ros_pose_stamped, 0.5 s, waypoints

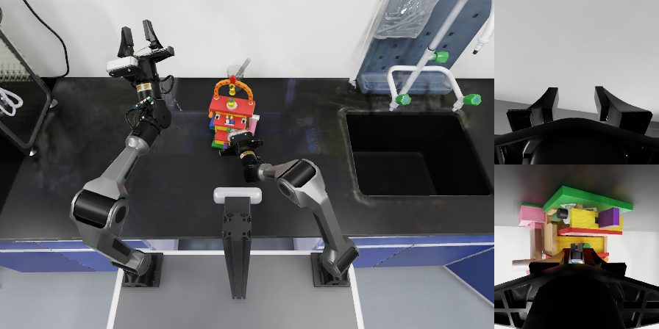R 472 7 84, 90 30 -33, -31 95 0, 16. L 460 241 555, 81 17 57, 4 94 -33, 48. Camera -199 -12 1038, 50 -2 -87, -1 -100 2
right_pose: {position: {x: 0.4725, y: 0.0068, z: 0.0840}, orientation: {x: -0.131, y: 0.804, z: 0.091, w: 0.573}}
right_gripper: {position: 0.0163}
left_pose: {position: {x: 0.4604, y: 0.2407, z: 0.5551}, orientation: {x: -0.143, y: 0.442, z: -0.093, w: 0.881}}
left_gripper: {position: 0.0477}

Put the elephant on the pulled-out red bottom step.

right_pose: {position: {x: 0.4722, y: -0.0005, z: 0.0697}, orientation: {x: -0.127, y: 0.791, z: 0.089, w: 0.592}}
right_gripper: {position: 0.0000}
left_pose: {position: {x: 0.4605, y: 0.2406, z: 0.5550}, orientation: {x: -0.143, y: 0.442, z: -0.093, w: 0.880}}
left_gripper: {position: 0.0476}
